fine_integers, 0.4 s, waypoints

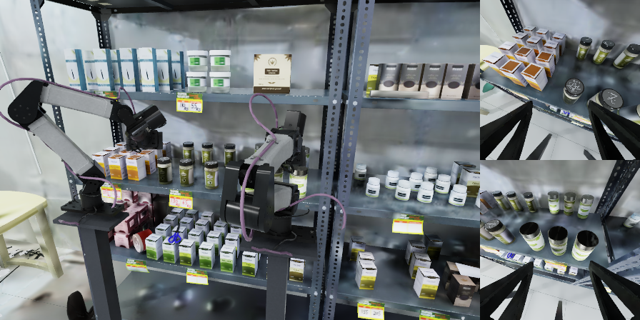R 206 -289 179, 86 20 -48, 22 -98 0, 80. L 241 229 183, 80 27 -53, 33 -94 2, 77. Camera -730 -366 477, 93 22 -31, 23 -97 0
20607,-28872,17902,-25868,-2854,-15397,7992,24148,22944,18314,-25842,-4570,-14414,7738

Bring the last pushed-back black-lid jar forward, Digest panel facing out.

20533,-28872,17857,-25834,-2890,-15407,8050,23829,23106,17612,-25798,-4377,-14097,7730
